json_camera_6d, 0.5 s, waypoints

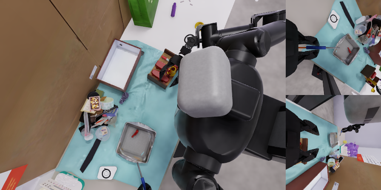R 125 -66 932, -50 82 26, -84 -54 9, 60. L 7 482 888, -6 -30 95, 94 -33 -5, 16. Camera 1059, 0 -18 -98
{"right": {"position": [0.125, -0.066, 0.932], "rotation": [-0.212, 0.178, -0.961, -0.837, -0.540, 0.085], "gripper": 0.060}, "left": {"position": [0.007, 0.482, 0.888], "rotation": [-0.327, -0.895, -0.304, 0.943, -0.329, -0.049], "gripper": 0.016}}

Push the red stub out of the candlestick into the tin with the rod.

{"right": {"position": [0.196, -0.181, 0.967], "rotation": [-0.239, 0.183, -0.954, -0.828, -0.551, 0.101], "gripper": 0.062}, "left": {"position": [0.007, 0.482, 0.888], "rotation": [-0.328, -0.894, -0.305, 0.943, -0.329, -0.049], "gripper": 0.000}}
